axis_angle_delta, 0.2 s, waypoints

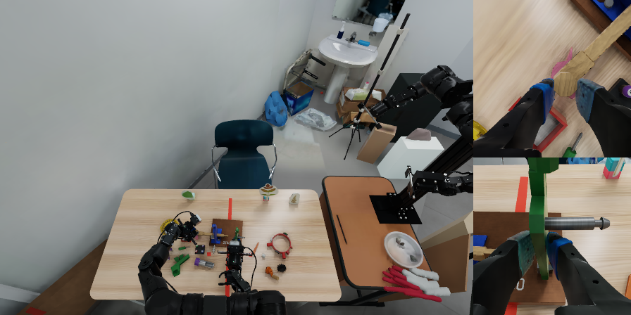R 343 -59 99, 96 -8 -25, -8 -100 2, 8. L 392 157 63, 31 -38 -87, -78 -62 0, 18. Camera -68 -62 1273, 62 0 -78, -1 -100 -1

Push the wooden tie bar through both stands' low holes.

right position: 0.0 0.0 0.0; rotation: 0.63 -0.74 -0.23 0.1; gripper: 0.0
left position: -0.1 -0.5 0.0; rotation: 0.01 -0.01 1.00 0.2; gripper: 0.0
